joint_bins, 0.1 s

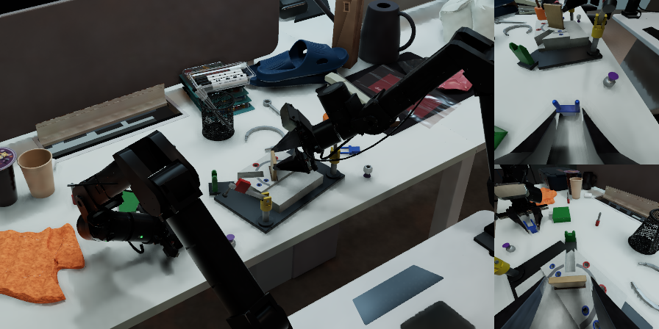R joints 28 108 57 18 -26 -18, 402 -2 82, 45 75 -49, 86 -51 1, 62. L joints 14 135 93 -74 56 123, 375 246 10, -6 -87 -50, -100 6 0, 35. Camera -506 682 918, 67 -44 -60, -56 -83 0

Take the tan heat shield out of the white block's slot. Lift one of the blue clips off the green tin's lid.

128 128 128 128 128 128 179 128 128 128 128 128 128 100
